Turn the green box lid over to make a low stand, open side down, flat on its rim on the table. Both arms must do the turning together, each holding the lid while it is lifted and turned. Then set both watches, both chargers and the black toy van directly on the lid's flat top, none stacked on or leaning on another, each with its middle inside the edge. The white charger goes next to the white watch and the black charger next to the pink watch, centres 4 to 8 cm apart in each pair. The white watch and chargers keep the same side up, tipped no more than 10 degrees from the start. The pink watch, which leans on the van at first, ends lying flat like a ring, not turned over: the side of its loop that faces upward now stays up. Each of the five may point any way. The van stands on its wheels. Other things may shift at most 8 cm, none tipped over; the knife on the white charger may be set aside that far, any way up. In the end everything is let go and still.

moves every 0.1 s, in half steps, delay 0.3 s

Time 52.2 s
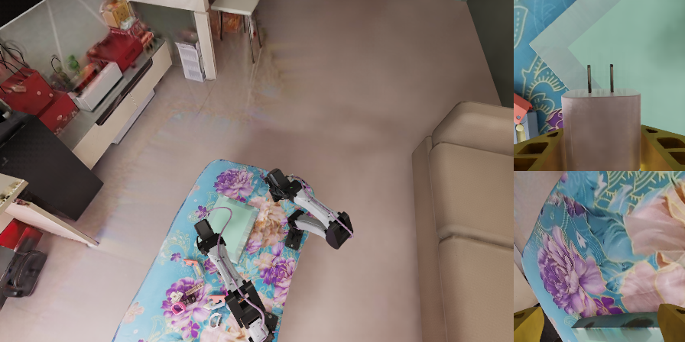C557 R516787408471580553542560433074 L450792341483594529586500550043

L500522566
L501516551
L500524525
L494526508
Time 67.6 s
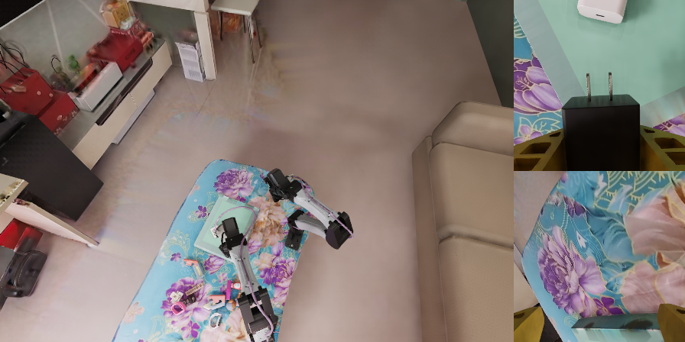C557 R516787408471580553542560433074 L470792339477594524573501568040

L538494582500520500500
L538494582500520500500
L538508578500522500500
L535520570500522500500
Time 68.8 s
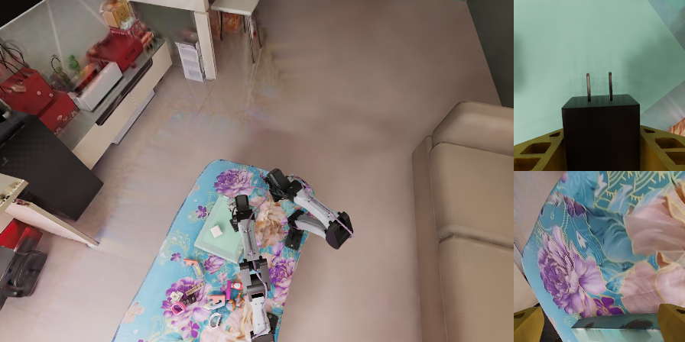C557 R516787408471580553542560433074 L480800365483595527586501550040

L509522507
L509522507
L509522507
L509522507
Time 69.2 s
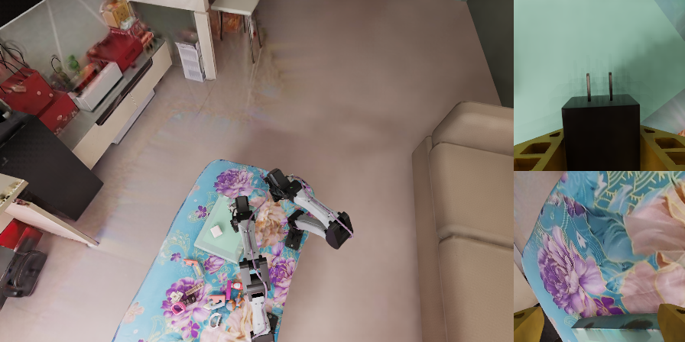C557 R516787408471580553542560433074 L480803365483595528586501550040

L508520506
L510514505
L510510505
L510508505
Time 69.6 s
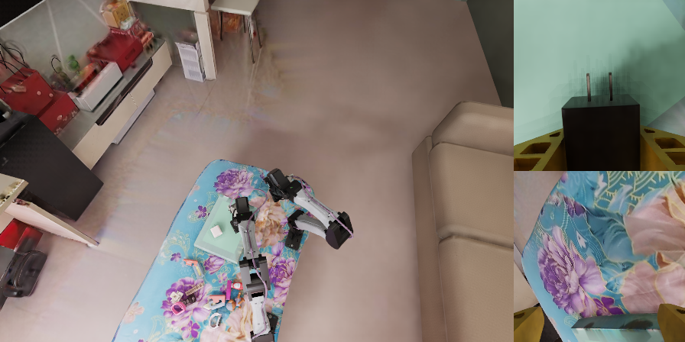C557 R516787408471580553542560433074 L480805366483594528586501550040

L510508503
L510508503
L510506503
L508506504
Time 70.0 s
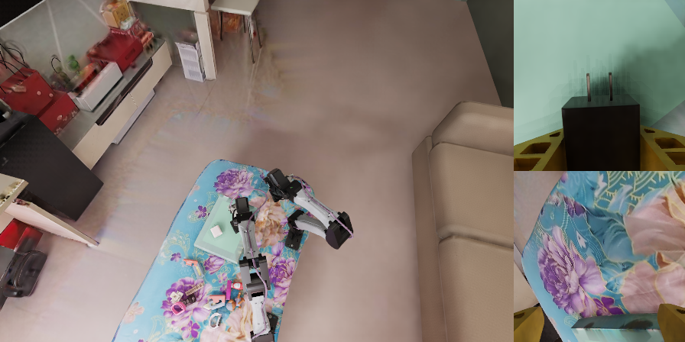C557 R516787408471580553542560433074 L480806366483594528586501550040

L508506504
L508506504
L507504502
L507504502
L507504502
L507504502
L504504501
L504504501
L503504501
L502502499
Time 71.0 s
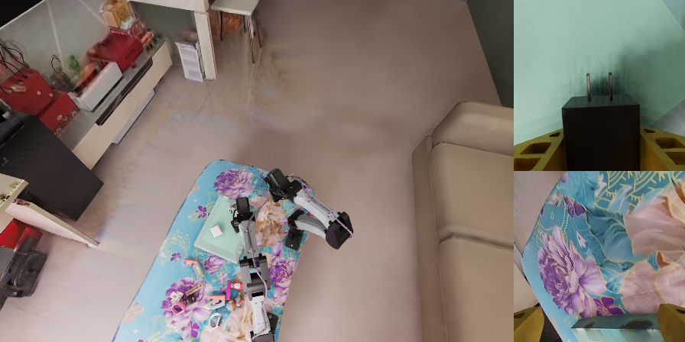C557 R516787408471580553542560433074 L481807366483594529587501550040

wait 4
L502502499500500500517
L503500501500500500517
L503500501500500500511
hold
hold
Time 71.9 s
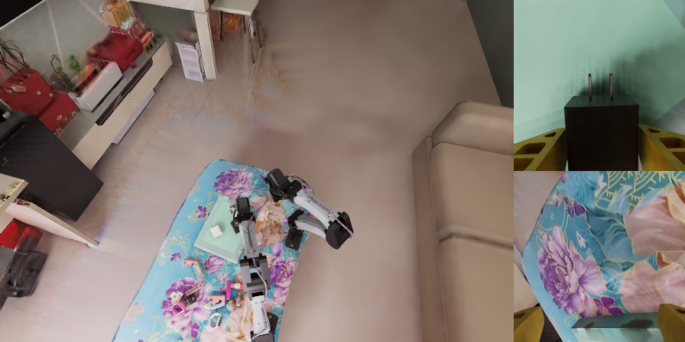C557 R516787408471580553542560433074 L481807366483594528587501550050

hold
L502488495
L504476492
L510440480501492497500
L515404471504482494500
L503376448510462486500
L489352434519446481500
L456372401520436480500
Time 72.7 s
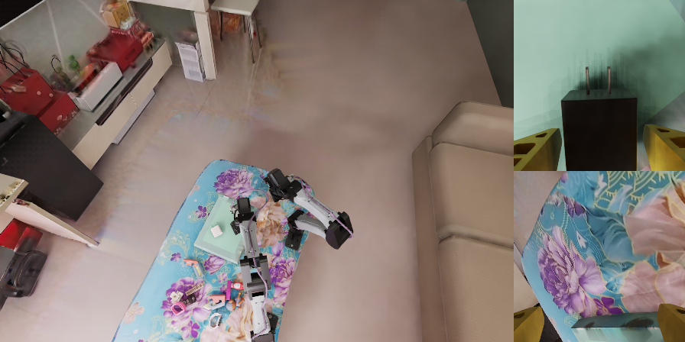C557 R516787408471580553542560433074 L482807364484595526587501550056

L427414371517434477500
L403462347510432475505
L401482353510432473505
L410482366514436474505
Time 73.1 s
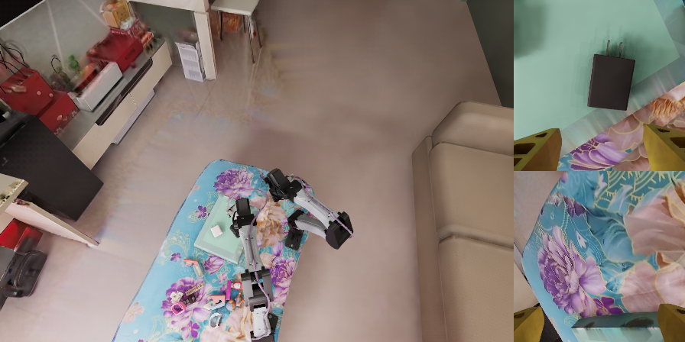C557 R516787408471580553542560433074 L479789352485594530571489569056

L414474376519440476500
L414472378520440480500
L414472378520442480500
L416476377518442479500
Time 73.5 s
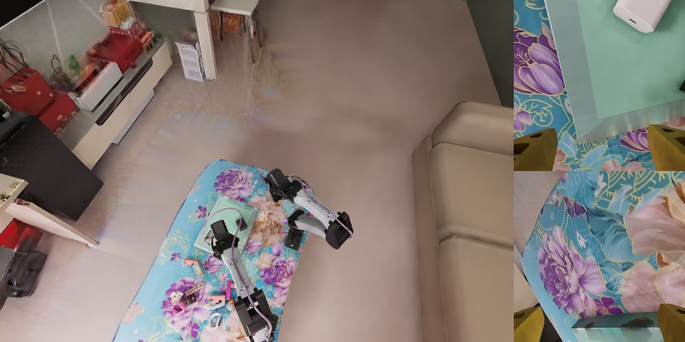C557 R516787408471580553542560433074 L464791330488596525544483588062

L418480376518444479500
L425482372517444477505
L430484368517446475505
L430484370515448476505
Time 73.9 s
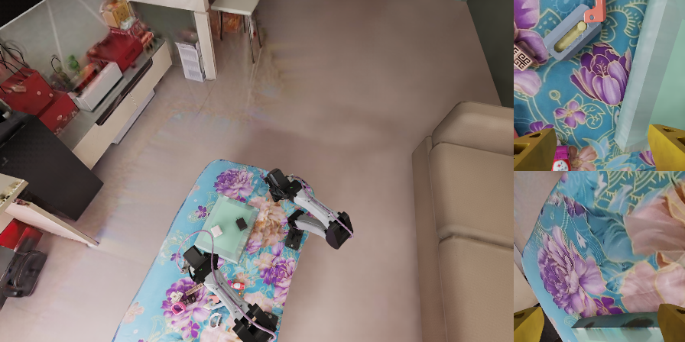C557 R516787408471580553542560433074 L447789309488595528510473596063

L428484375515450476500
L421492384515452478500
L421500386515452478500
L445524428512464481500
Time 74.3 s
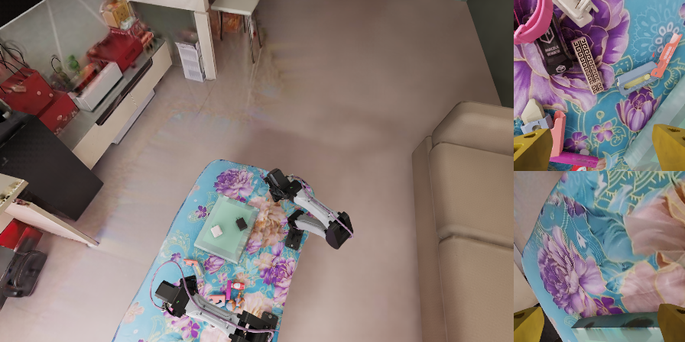C557 R516787408471580553542560433074 L432789287489595530474468591069

L463544468510476486500
L487544505507488491500
L494536519508494497500
L499518515506496498500
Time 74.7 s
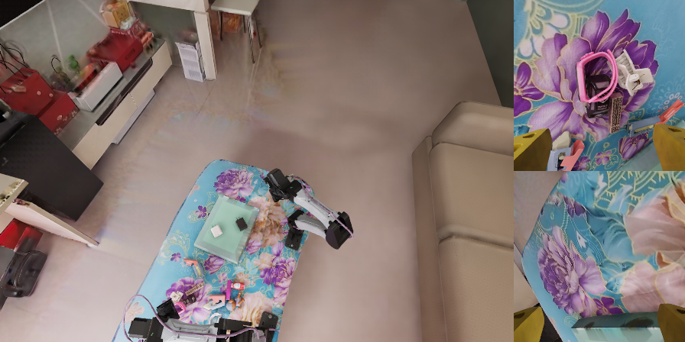C557 R516787408471580553542560433074 L418793269491594532449468579069

L500506511504496499500
L500498506504496499500
L501498504504496499500
L505498502
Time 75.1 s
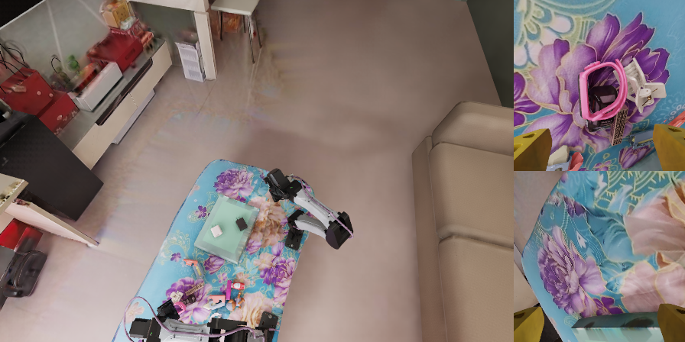C557 R516787408471580553542560433074 L417799270492594533446468578069

L506498504503496497500
L508498504502496495500
L510498503502496495500
L510498503502496495500
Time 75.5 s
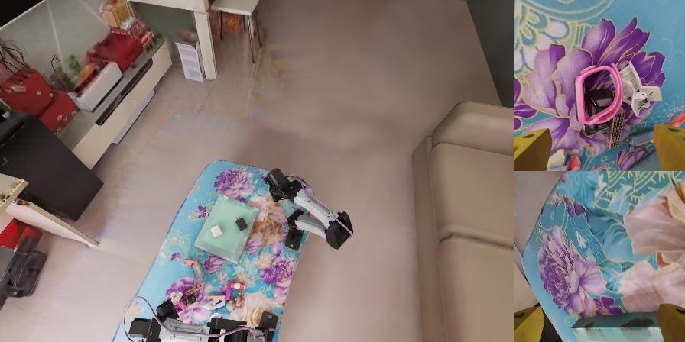C557 R516787408471580553542560433074 L416799270491594534446467578069

L509498501502496495500
L509498501
L510498503
L510498503
L509498501
L509498501
L509498501
L510498503
L510498503
L509498501
L509498501
L509498501
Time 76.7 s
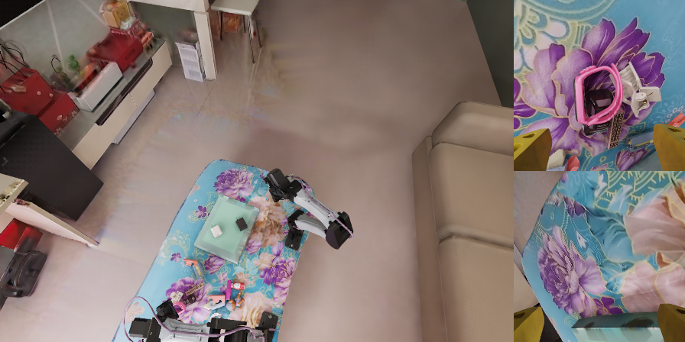C557 R516787408471580553542560433074 L416799270491594534446467577069

L509498501
L509498501
L507498502
L504498501
L504498501
L504498501
hold
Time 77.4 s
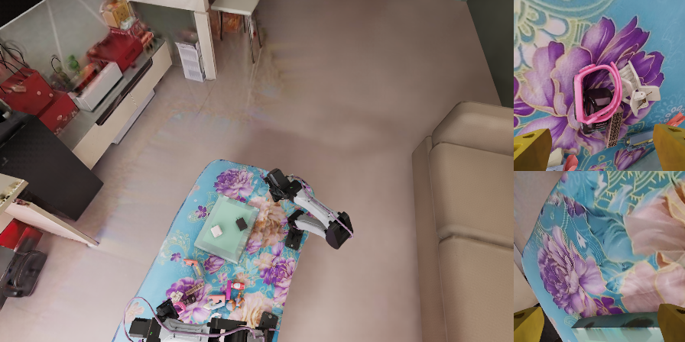C557 R516787408471580553542560433074 L416799271491593535445467576069

L506500498499492492505
L508502499498482484505
L509502497498474475505
L506502498497470473500
L499498498494466472507
L496498499493462469506
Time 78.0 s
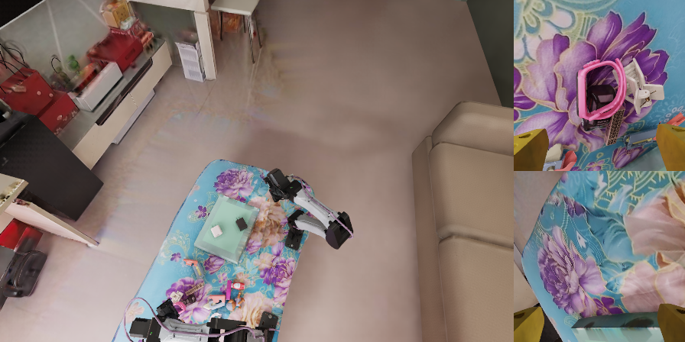C557 R516787408471580553542560433074 L418799271494594534440469574074

L493498498492458465508
L495500498491456463506
L501500496490456461508
L504500494490456459506
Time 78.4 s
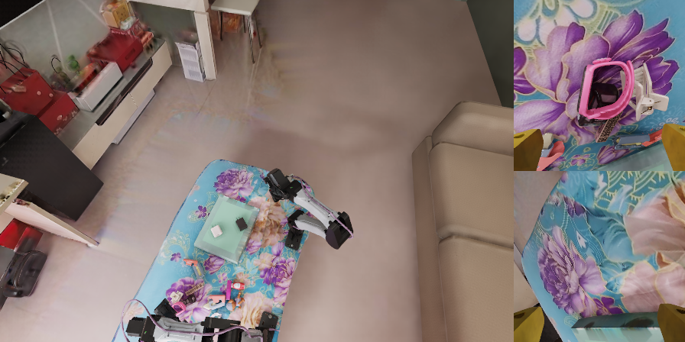C557 R516787408471580553542560433074 L417800271503594533423481561084

L504500494490456459500
L504500494492456458500
L507500495492454458500
L507498495493454456500
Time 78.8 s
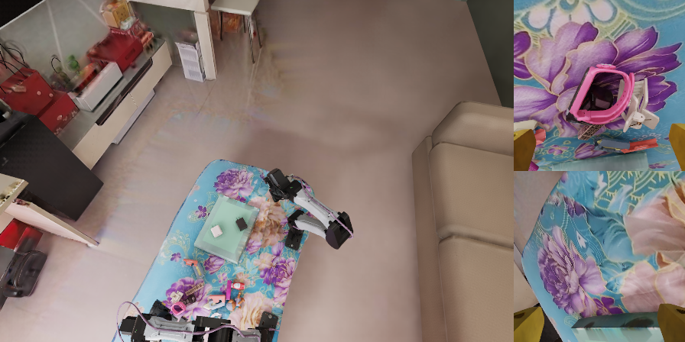C557 R516787408471580553542560433074 L415801272512594533411495546092

L495502498494458464500
L482508496496464472500
L491516499498474482500
L503524501498482488500
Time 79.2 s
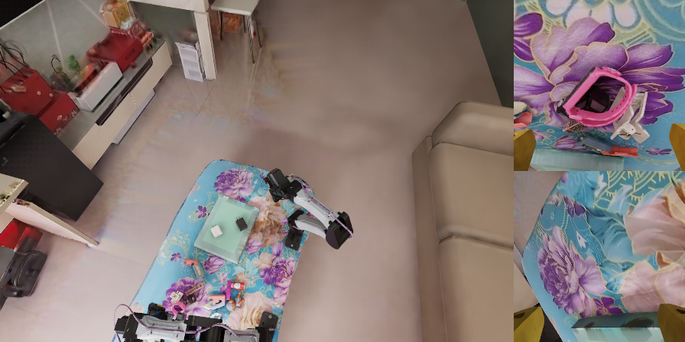C557 R516787408471580553542560433074 L413802272521592533405512527092

L517528505499490490500
L518534509499494492500
L513524508499496496500
L509520507
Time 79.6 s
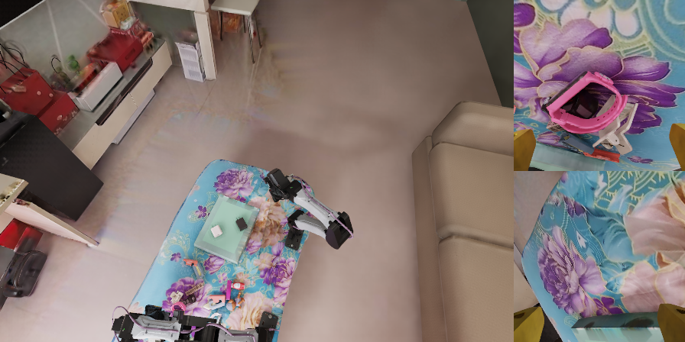C557 R516787408471580553542560433074 L411805273524591534403520516092

L510516509499498498500
L510512509
L507506508
L508504506
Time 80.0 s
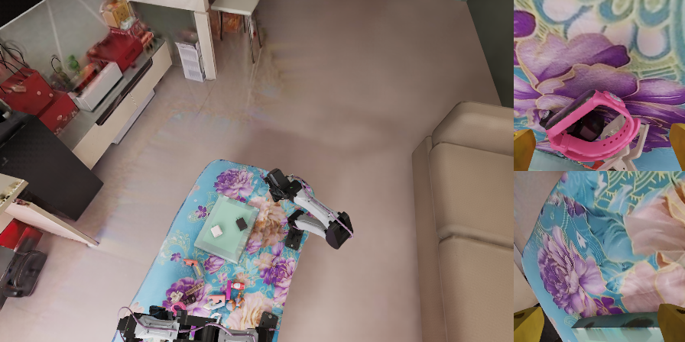C557 R516787408471580553542560433074 L413811274526590534404523514092

L510504505499500498500
L510502505
L510498505
L510498505
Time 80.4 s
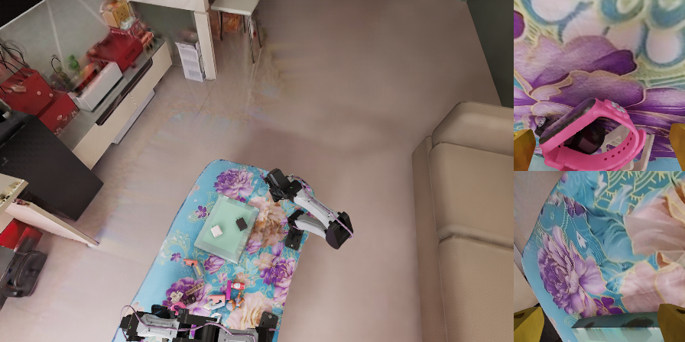C557 R516787408471580553542560433074 L414814275527590534404523514092

L510496503
L509496501
L508496499
L510496499
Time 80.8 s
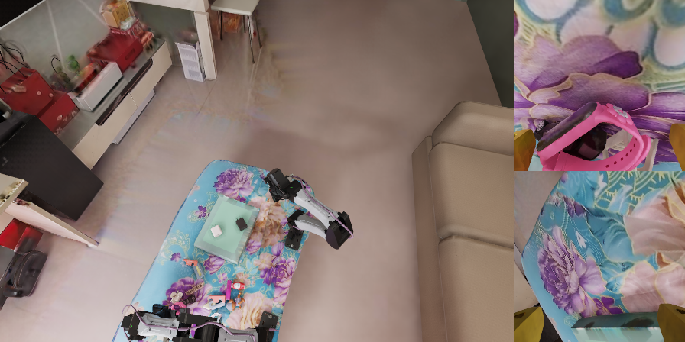C557 R516787408471580553542560433074 L414814276527590535404523514092

L510496499
L510496499
L510496499
L510496499
L510496499
L508496497
L506496498
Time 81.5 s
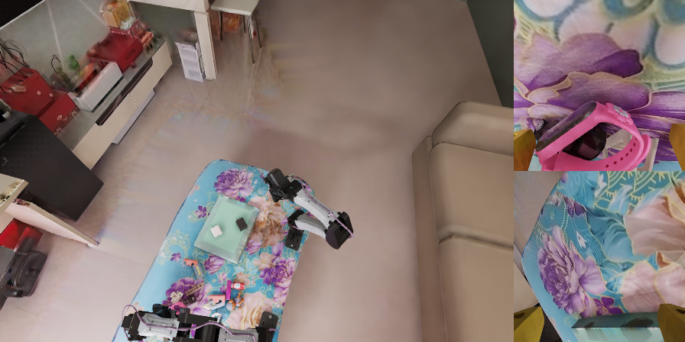C557 R516787408471580553542560433074 L414814276526590536404523514092

L505496496
L505496496
L505496496497500497495
L505496496497500497495
L505494496499500496491
L505494496499500496491
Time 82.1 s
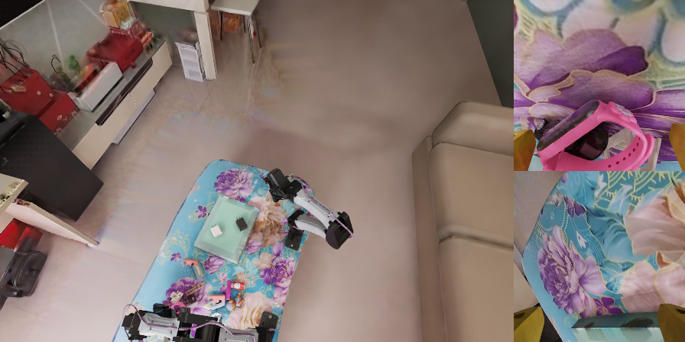C557 R516787408471580553542560433074 L415814276527590536404523514092

L505494496499500496491
L503494497499500496491
L503494497499500496491
L502496495499500498491
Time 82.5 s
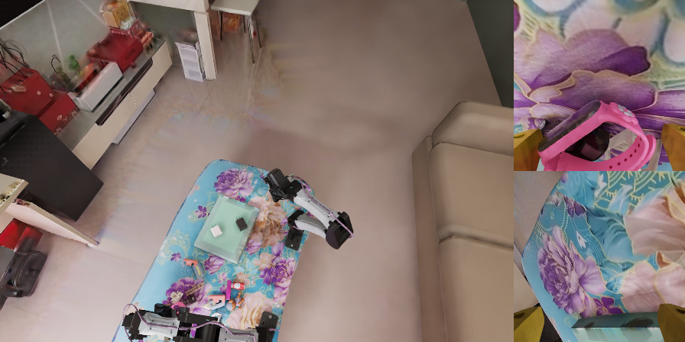C557 R516787408471580553542560433074 L415814276527590535404523514080

L501496496499500498491
L501496496499500498495
L501496496499500498491
L501496496499500498495
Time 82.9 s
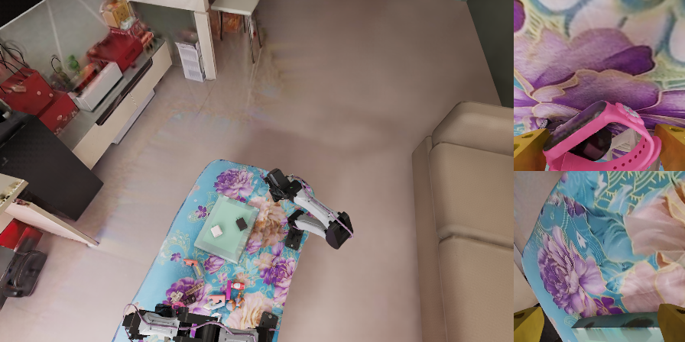C557 R516787408471580553542560433074 L416814276527590535404524514071

L501496496499500498495
L501474496499500498495
L499452496498500501506
L497416499496514508500
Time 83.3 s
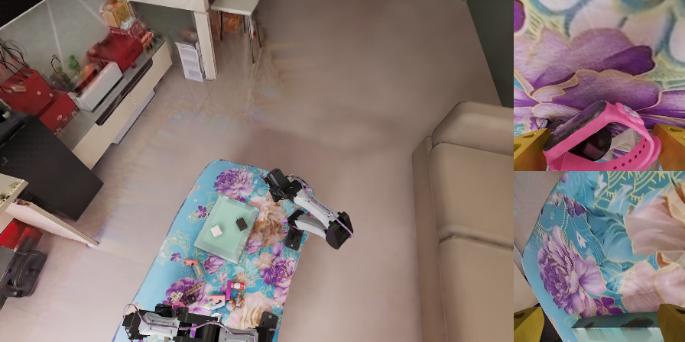C557 R516787408471580553542560433074 L416814276528590535404524514069

L498390501493526515500
L515386524491538522500
L536394547490546527500
L552422564489546523500
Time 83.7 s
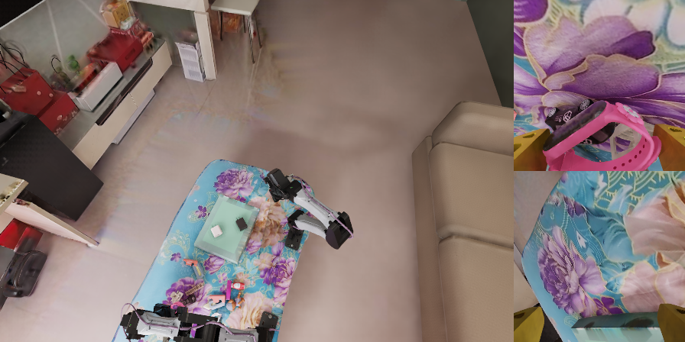C557 R516787408471580553542560433074 L415809276529590533404525515069

L554450568490540520500
L552474562490534519500
L546484558490532519500
L535482562492532524500
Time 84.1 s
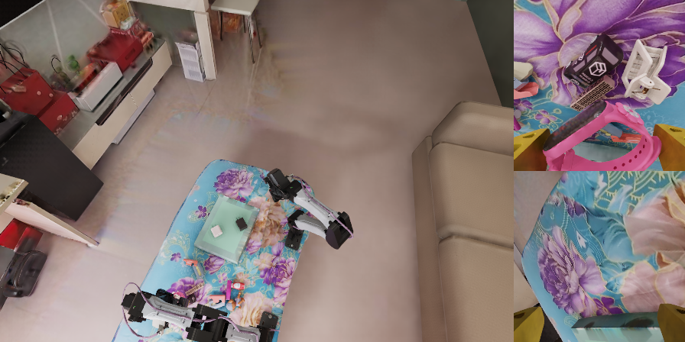C557 R516787408471580553542560433074 L420795285524594523407515534069

L526478561495528527500
L526478563497528527500
L527480565497528527500
L524482562497526527500
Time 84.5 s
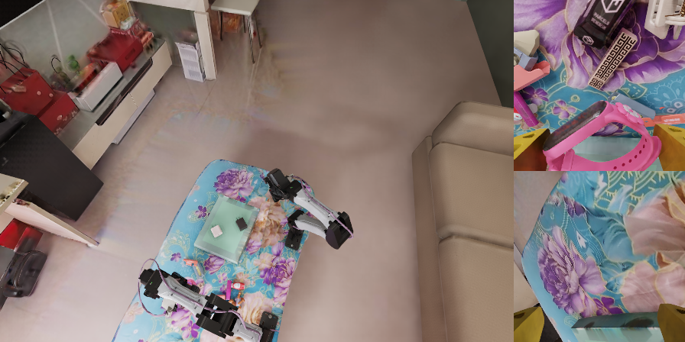C557 R516787408471580553542560433074 L431794296523596513415514551069

L525484565497526527500
L526484567497526527500
L523482566497524527500
L525480570497524527500
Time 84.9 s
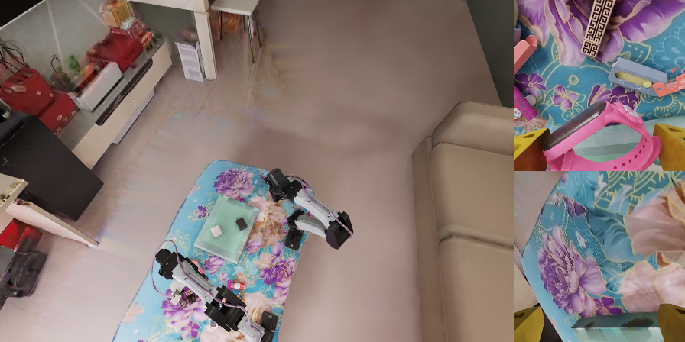C557 R516787408471580553542560433074 L438792307517598506425509565069

L522480575499524528500
L520480580499526528500
L521488582499526526500
L521496582496524525500
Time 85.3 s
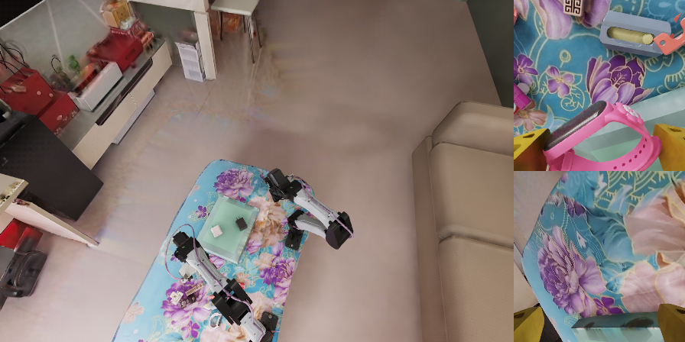C557 R516787408471580553542560433074 L448792319508600499437506577069

L524506579493524522500
L512510553493516517500
L514508552493518517500
L518504555492520520500
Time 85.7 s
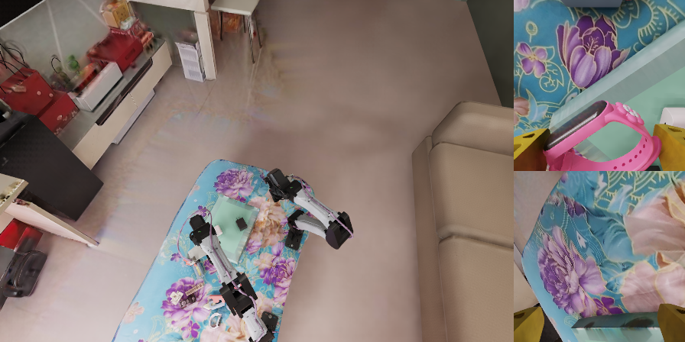C557 R516787408471580553542560433074 L454789330498600499448500586069

L520502569493524522500
L530508579493526522500
L534510577490528520500
L530512572490528520500
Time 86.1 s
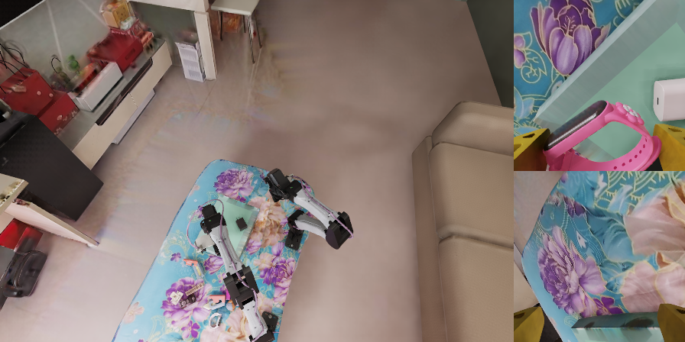C557 R516787408471580553542560433074 L460790341490599496460500592069

L525528563490526520500
L520542550490524519500
L508540533491520516500
L495544521494512513500
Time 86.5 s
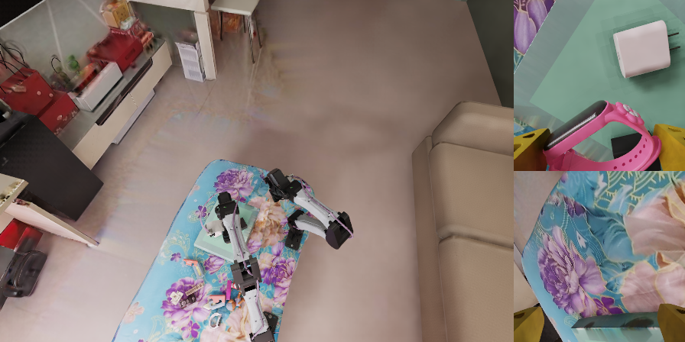C557 R516787408471580553542560433074 L467791353483598496473499596069

L486542515500508511500
L484544514501504508500
L484542514503504508500
L483528519507504508500
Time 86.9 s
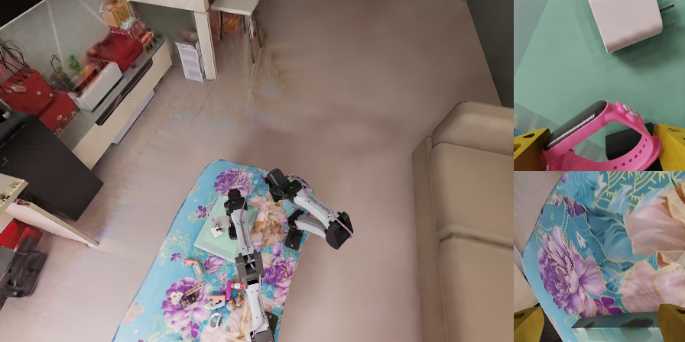C557 R516787408471580553542560433074 L472797356478597492481504598069

L483526517506504506500
L484520516506504506500
L485512518507504508500
L486514515506504506500
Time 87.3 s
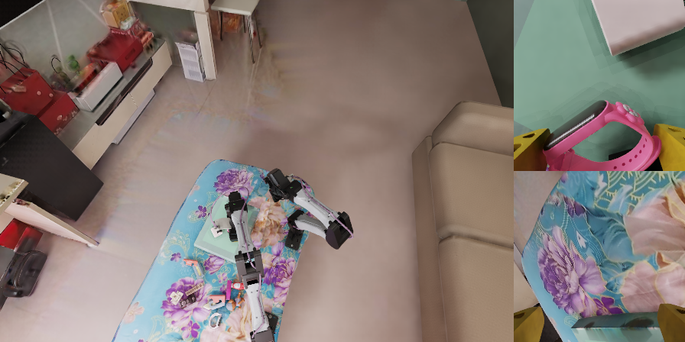C557 R516787408471580553542560433074 L472804356478597490481506598069

L486512514505504507500
L485512512505504507500
L486510514505504507500
L485508512505504507500
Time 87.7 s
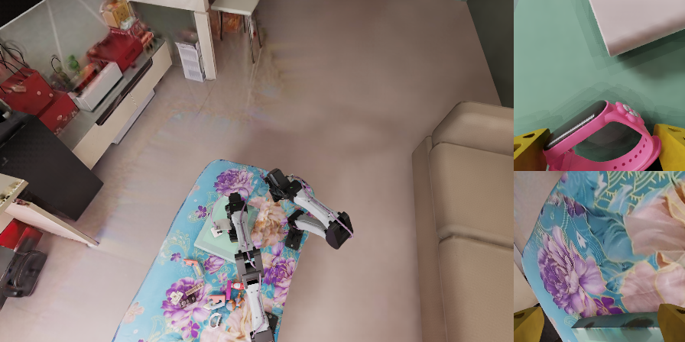C557 R516787408471580553542560433074 L471807356477597491481505598070

L487504511505504507500
L486502509504504505500
L486502509504504505500
L486500509504504505500
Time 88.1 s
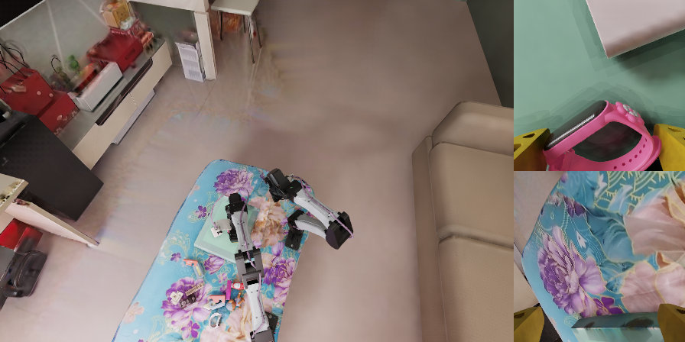C557 R516787408471580553542560433074 L471808357477597492481504598070

L489500510504504505500
L489500510504504505500
L489498510504504505500
L489500510504502505500
L489500510504502505500
L489500510504504505500
L488500508504502505500
L488500508504502505500
L489500510504502505500
L489500510504504505500
L488500508504502505500
L488500508504502505500
L488500508504502505500
L489500510504504505500
L489498510504504505500
L490498508504504505500
L491498505
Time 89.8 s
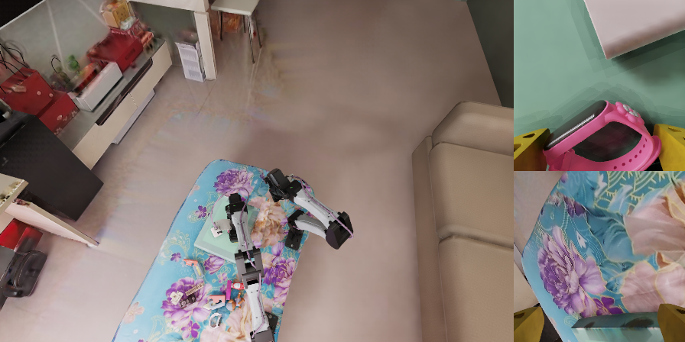C557 R516787408471580553542560433074 L471808357477597492482504598070

L491498505
L492496507
L492496507
L492496507503502503518
